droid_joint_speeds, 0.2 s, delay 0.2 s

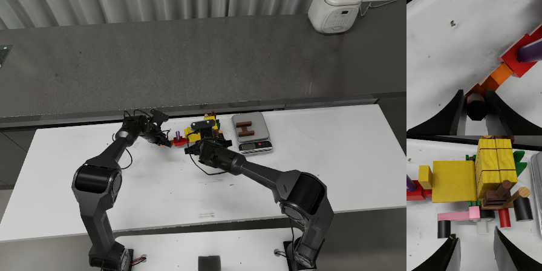R joints 51 104 -82 -37 51 63, 356 -13 147, 59 2 -81, 13 -99 7, 30. L joints -11 111 -80 -14 44 32, 432 173 72, 30 -19 -93, -58 -82 -2, 16. Camera -98 10 933, 53 -1 -85, -5 -100 -2

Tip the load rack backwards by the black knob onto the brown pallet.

[-0.43, -0.27, 0.17, 0.37, -0.08, -0.50, 0.69, -0.07, 0.10, -0.17, 0.03, 0.09, -0.07, 1.00]
